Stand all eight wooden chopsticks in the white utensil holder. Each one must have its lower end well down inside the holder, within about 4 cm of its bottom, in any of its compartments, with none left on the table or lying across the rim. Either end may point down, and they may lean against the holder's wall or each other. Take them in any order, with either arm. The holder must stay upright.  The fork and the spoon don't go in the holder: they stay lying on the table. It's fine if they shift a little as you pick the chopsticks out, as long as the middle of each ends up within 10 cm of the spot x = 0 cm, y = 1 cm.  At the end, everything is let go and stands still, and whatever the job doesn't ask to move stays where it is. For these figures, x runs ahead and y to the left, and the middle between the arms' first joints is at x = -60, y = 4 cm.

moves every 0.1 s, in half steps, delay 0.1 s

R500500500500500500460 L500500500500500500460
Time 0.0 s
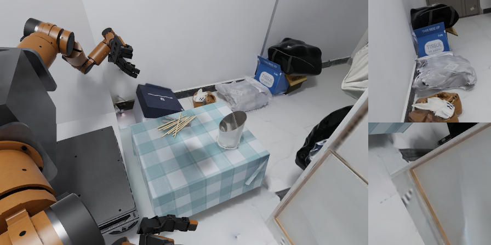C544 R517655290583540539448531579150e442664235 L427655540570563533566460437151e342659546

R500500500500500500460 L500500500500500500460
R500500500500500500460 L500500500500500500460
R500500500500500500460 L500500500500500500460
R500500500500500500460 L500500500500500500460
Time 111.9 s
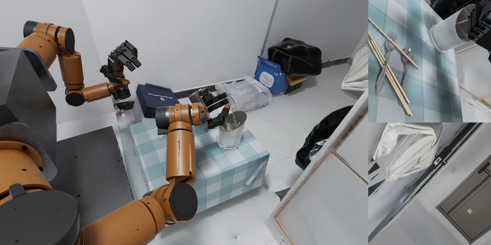C544 R554640426596478516516500401025e500632309 L443621451560550438565424501084e348672480

R496478500
R496472500
R496472498
R498470498
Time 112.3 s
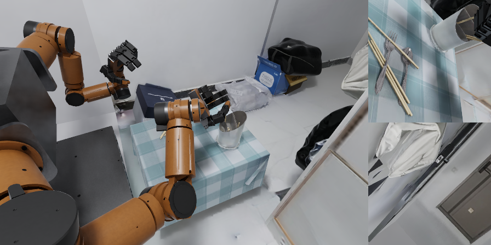C544 R553634426596478516516500401025e499631310 L443621451560550438565424501084e348672480

R498470498
R498482498e493500509
R500494500e491506507
hold
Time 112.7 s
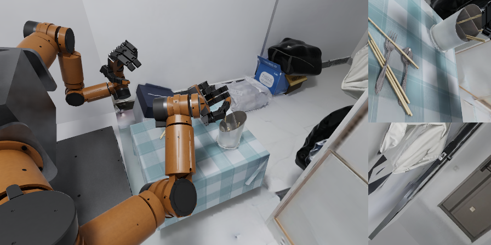C544 R553631426596478516516500401025e499630311 L443621451560550438565424501084e348672480

hold
hold
R495506511
R492510521
R489510523
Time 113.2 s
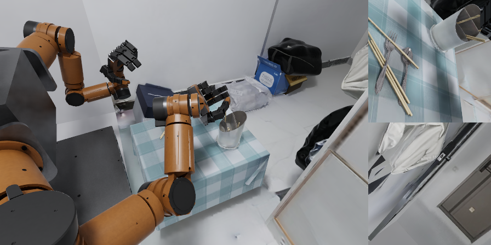C544 R552632428596478516516500401025e498630313 L443621451560550438565424501084e348672480

R491508523
R491510525
R492508517
R494512513
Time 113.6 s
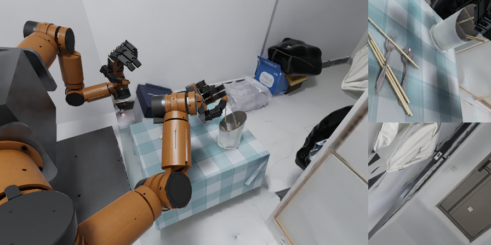C544 R550634432596479516516500401025e496629316 L443621451560550438565424501084e348672480

R496520514
R494524513
R494524513
R494524515
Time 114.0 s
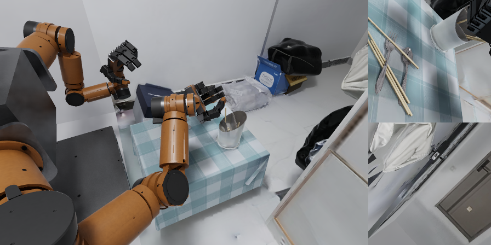C544 R549638435596478515516500401025e494630317 L443621451560550438565424501084e348672480

R495516509
R498518504
R500524504
R498528504
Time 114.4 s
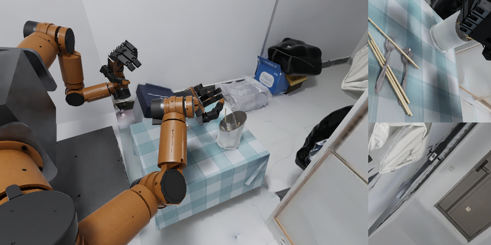C544 R548643437596478516516500401026e492631318 L443621451560550438565424501084e348672480

R498528502
R500528502
R500522502e505500494
R509508493e513494489
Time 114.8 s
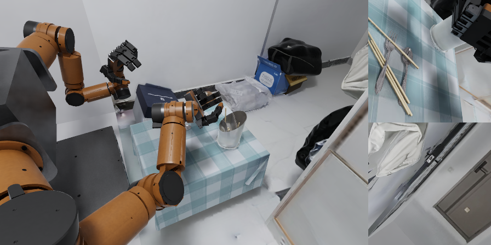C544 R548648438597479515516500401026e492632317 L443621451560550438565424501084e348672480

R522498486
R522496486
R518498482
R515502477
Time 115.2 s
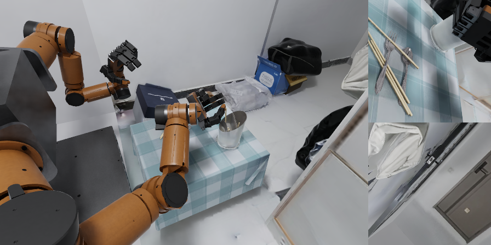C544 R552647435596478516516500401026e494632315 L443621451560550438565424501084e348672480

R513504477
R513504477
R510504479
R510504481
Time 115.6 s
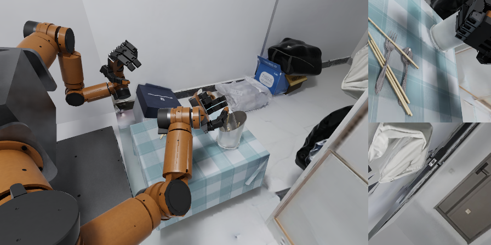C544 R555648429596478516516500401025e496634311 L443621451560550438565424501084e348672480

R510502483
R505490492
R500478502
R497472506
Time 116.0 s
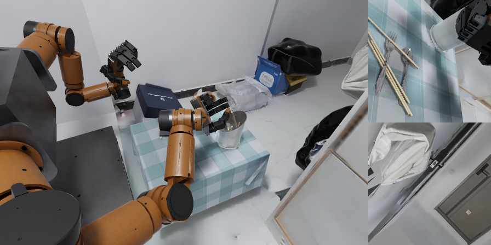C544 R555646428596478516516500401025e497634310 L443621451560550438565424501084e348672480

R497470506
R498470504
R498474504
R500488502
